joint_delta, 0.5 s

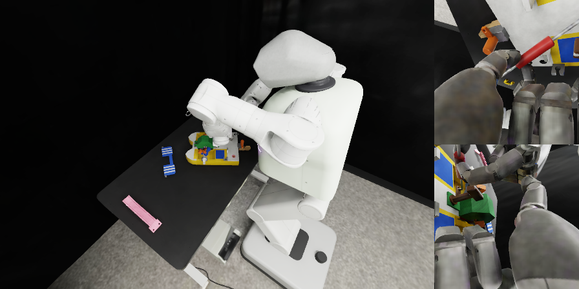R joints 97 -44 -50 83 2 15 16, 395 -101 140, -23 97 -6, -49 -6 87, 92, tips -62 -46 199, -62 -158 197, -24 -79 96, -4 -83 91, 16 -88 80. L joints 114 -5 -63 97 -64 -33 -4, 342 -60 116, -15 -24 -96, 77 -63 4, 10, tips -40 85 192, -41 102 193, -25 76 100, -5 79 94, 14 83 85. Camera -22 656 935, 36 -57 -74, -84 -54 0

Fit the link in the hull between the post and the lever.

R500500500500500500500503t500499500i500500500r500500500l500500500 L500536512514397562408490t500500500i500500500r500500500
